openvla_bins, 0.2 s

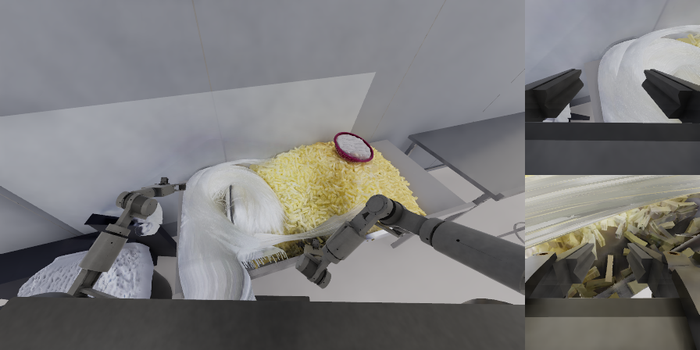R 256 353 932, 15 3 99, 97 17 -16, 44. L -454 53 943, 2 -9 100, 100 0 -2, 74. Base. Camera 989, 0 -67 -74

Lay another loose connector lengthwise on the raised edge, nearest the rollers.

128 127 129 128 128 129 157 128 128 128 128 128 128 255 128 128 128
